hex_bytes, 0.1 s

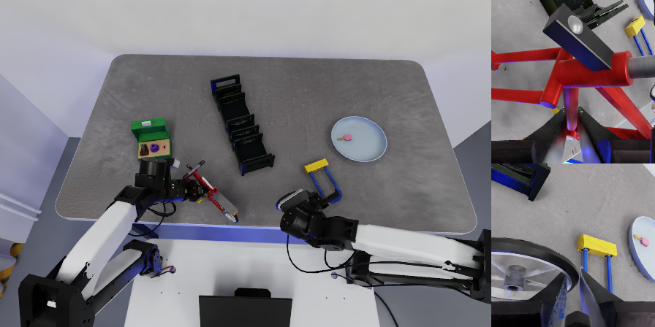R 167 730 280, 2 59 81, 79 -50 35, 8. L -129 748 301, 68 66 33, 74 -62 -28, 9. Camera 852, -1 89 46, 100 1 0

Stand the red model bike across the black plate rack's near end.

800800800800800800FFF7E283B8348858CA744FFF
